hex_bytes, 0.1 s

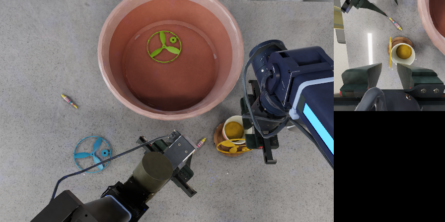R 172 641 96, -7 97 -24, -2 24 97, 33. L 38 733 70, 54 67 51, -69 1 72, 37. Camera 771, 0 97 22, 100 0 0

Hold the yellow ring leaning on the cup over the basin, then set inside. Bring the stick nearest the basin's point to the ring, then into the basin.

8007F387C7F980581BB117D97C388D80F7EA810A2E
